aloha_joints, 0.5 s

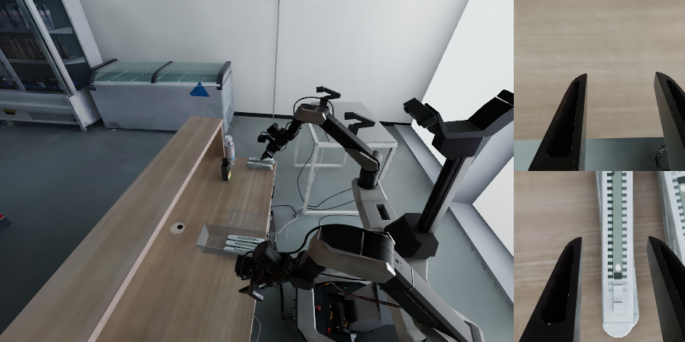R joints -27 143 -83 -17 15 -14, 503 -559 90, 64 -8 -77, -13 -99 0, 31. L joints -18 133 -64 -31 12 -9, 500 204 136, 71 -4 -70, -6 -100 0, 33. Camera 422 538 864, 8 -78 -62, -99 -11 0
[-0.320, 2.320, -1.119, -0.537, 0.207, -0.157, 0.31, -0.479, 2.504, -1.448, -0.295, 0.262, -0.240, 0.29]

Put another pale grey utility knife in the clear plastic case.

[-0.320, 2.320, -1.119, -0.537, 0.207, -0.157, 0.32, -0.491, 2.525, -1.462, -0.304, 0.260, -0.247, 0.30]
